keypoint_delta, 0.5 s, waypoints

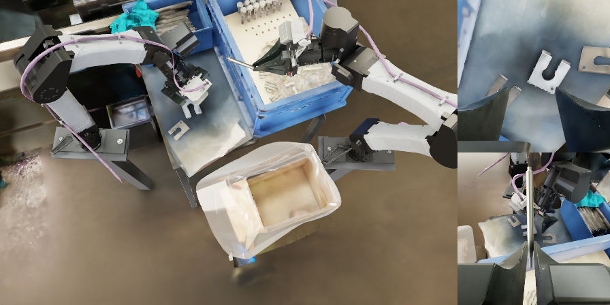R 66 772 426, -99 13 -9, -11 -12 99, 8. L -118 972 445, 45 85 -28, -66 10 -74, 68. Camera 1024, 0 97 26, 100 0 0

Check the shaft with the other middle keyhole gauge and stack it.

R500500500499499508501501492 L484497474568504557456505611
